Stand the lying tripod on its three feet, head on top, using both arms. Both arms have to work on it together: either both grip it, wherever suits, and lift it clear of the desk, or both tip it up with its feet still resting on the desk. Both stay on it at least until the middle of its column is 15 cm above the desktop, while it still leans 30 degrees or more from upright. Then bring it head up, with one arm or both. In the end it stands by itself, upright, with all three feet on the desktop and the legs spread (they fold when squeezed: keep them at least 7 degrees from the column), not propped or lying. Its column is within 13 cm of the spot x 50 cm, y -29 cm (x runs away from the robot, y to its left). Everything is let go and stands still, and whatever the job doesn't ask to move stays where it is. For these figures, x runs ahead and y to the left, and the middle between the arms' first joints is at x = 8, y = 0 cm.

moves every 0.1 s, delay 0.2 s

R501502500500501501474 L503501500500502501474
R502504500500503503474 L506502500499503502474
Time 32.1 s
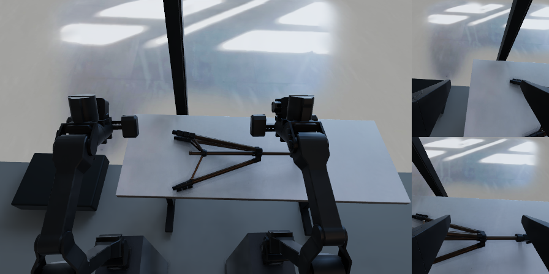C557 R558655368500564577600497502086 L431654363498565576600500503086

R504509500500505507488 L516507501498507505488
R507512500500508510509 L523508502498511508510
R510521499500512514500 L536513502496517510500
R510527498500513516500 L544515502496521512500
R515536498500516520500 L555520502495525515500
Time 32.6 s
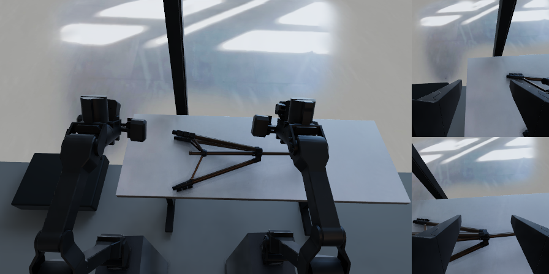C557 R560659367501565576599507492060 L439657363503567574599507490060

R517543497500518522500 L562522502494527516500
R518549496500520523500 L568522503494528518500
R518551496500521523500 L568523503494528518500
R518552497501521524500 L567523504495528520500
R517550498501521524500 L565523503495527520500
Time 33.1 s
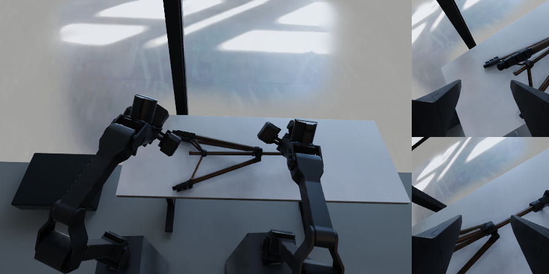C557 R568683365503566575580543459059 L471669364515578561576530442061

R516549498500520524500 L561522502495526521500
R515547499501520524500 L556521503496526522500
R512541500501519524500 L546519503497525522500
R510534502501518524500 L538517503497524521500
R506525503501515521500 L525514504497520519500
